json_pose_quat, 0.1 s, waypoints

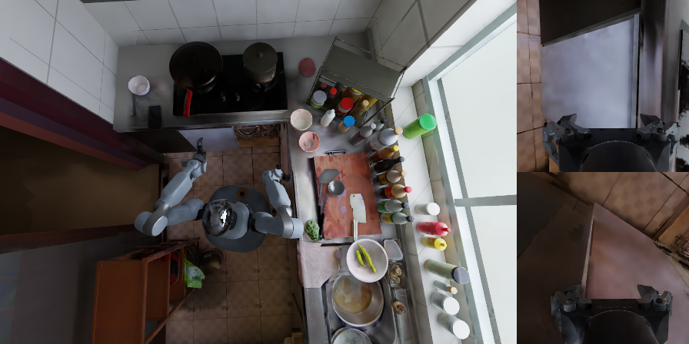R 379 -314 -160, 37 -35 -86, 71 71 1, 91. L 426 263 -42, 68 18 -71, 69 18 71, 102. Camera 62 -198 1366, 18 5 -98, 20 -98 -1
{"right": {"position": [0.379, -0.314, -0.160], "rotation": [0.246, 0.371, 0.890, -0.097], "gripper": 0.091}, "left": {"position": [0.426, 0.263, -0.042], "rotation": [0.235, 0.565, 0.731, 0.301], "gripper": 0.102}}

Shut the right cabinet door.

{"right": {"position": [0.376, -0.249, -0.160], "rotation": [0.252, 0.364, 0.891, -0.096], "gripper": 0.090}, "left": {"position": [0.425, 0.263, -0.041], "rotation": [0.237, 0.563, 0.732, 0.302]}}
